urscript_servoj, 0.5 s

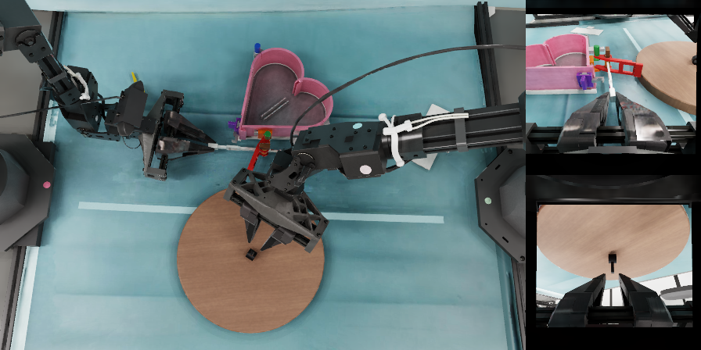R joints 0 23 8 35 49 99, -79 13 79, -43 26 -87, -52 -85 0, 19. L joints 36 31 60 44 -83 3, 90 105 37, -14 -98 -15, -99 14 -3, 7. Camera -184 37 815, 27 -3 -96, 2 -100 4
servoj([-0.0064, 0.4041, 0.1318, 0.6061, 0.8617, 1.7341]) # right
rq_move(181) # right
servoj([0.6290, 0.5422, 1.0417, 0.7616, -1.4450, 0.0446]) # left
rq_move(226) # left

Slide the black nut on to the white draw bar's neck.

servoj([0.0165, 0.4425, 0.1278, 0.6212, 0.8219, 1.7292]) # right
rq_move(184) # right
rq_move(255) # left
